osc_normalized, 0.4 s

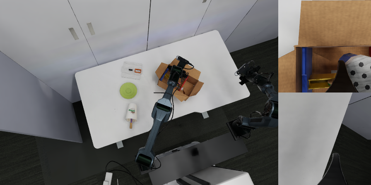R 288 -472 244, 49 -27 -83, 38 -79 48, 54. L 463 -105 145, 26 -32 -91, -77 -64 1, 44. Camera 48 321 1455, 26 -9 -96, -32 -95 0

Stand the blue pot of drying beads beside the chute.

[0.000, 0.000, 0.000, 0.000, 0.000, 0.000, -0.09, -0.006, 0.004, -0.015, 0.004, 0.002, 0.002, 1.00]
